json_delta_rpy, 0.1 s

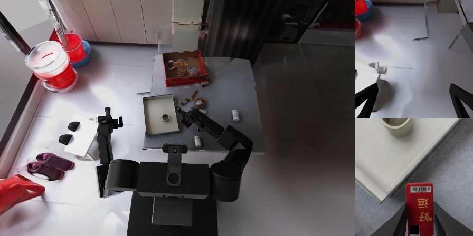R 440 -47 59, 18 28 -94, 83 -56 -1, 33. L 432 408 100, 78 3 -62, 2 -100 -3, 99. Camera -160 -11 1255, 47 1 -88, 4 -100 1

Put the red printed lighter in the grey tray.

{"right": {"position": {"x": -0.1, "y": -0.1, "z": -0.4}, "grip": 0.00}}
